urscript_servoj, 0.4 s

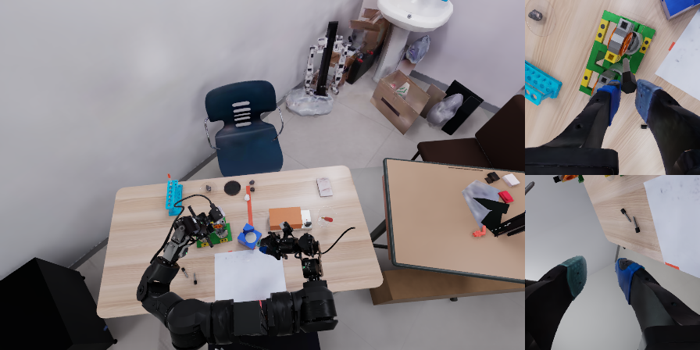R joints 1 13 1 95 79 -25 -81, 252 -30 190, 19 88 -43, -37 -35 -86, 24. L joints -42 -43 34 102 -54 -29 89, 339 148 246, 35 -19 -92, -86 -44 -24, 11. Camera -42 -37 1251, 50 -3 -87, -11 -99 -2
servoj([0.0226, 0.2247, 0.0143, 1.6557, 1.3766, -0.4391, -1.4075]) # right
rq_move(191) # right
servoj([-0.7339, -0.7454, 0.5908, 1.7780, -0.9422, -0.5129, 1.5520]) # left
rq_move(224) # left

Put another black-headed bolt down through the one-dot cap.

rq_move(190) # right
servoj([-1.1875, -0.7346, 1.1002, 1.3464, -1.2035, -0.4659, 1.5611]) # left
rq_move(255) # left
